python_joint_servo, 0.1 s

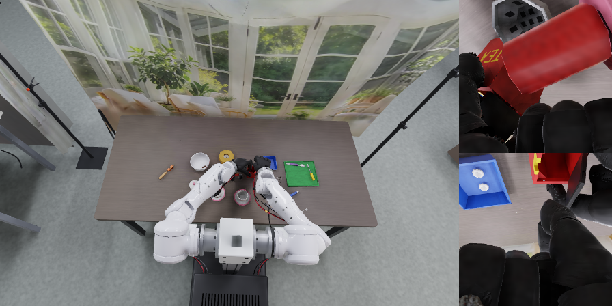R joints -81 -60 52 -106 -56 41 23, 494 -121 132, 36 61 -71, -86 50 0, 0, tips 25 -137 185, 19 -148 181, -3 -123 118, 10 -123 107, 24 -121 99. L joints 61 -82 -42 -60 42 -2 -19, 496 -90 39, -26 -69 -68, 96 -9 -27, 51, tips -34 107 201, -29 172 200, -28 122 116, -12 121 111, 6 120 103. Camera -155 36 1408, 49 -1 -87, 2 -100 2
right.servo_j([-1.407, -1.047, 0.910, -1.855, -0.970, 0.717, 0.395])
right.gripper.move(0.000)
right.move_thumb(0.025, -0.137, 0.185)
right.move_index(0.019, -0.148, 0.181)
right.move_middle(-0.003, -0.123, 0.118)
right.move_ring(0.010, -0.123, 0.107)
right.move_little(0.024, -0.121, 0.099)
left.servo_j([1.062, -1.440, -0.732, -1.052, 0.726, -0.035, -0.337])
left.gripper.move(0.051)
left.move_thumb(-0.034, 0.107, 0.201)
left.move_index(-0.029, 0.172, 0.200)
left.move_middle(-0.028, 0.122, 0.116)
left.move_ring(-0.012, 0.121, 0.111)
left.move_little(0.006, 0.120, 0.103)

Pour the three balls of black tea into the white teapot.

right.servo_j([-1.396, -1.070, 0.895, -1.849, -0.982, 0.738, 0.400])
left.gripper.move(0.006)
left.move_thumb(-0.035, 0.107, 0.201)
left.move_index(-0.030, 0.172, 0.200)
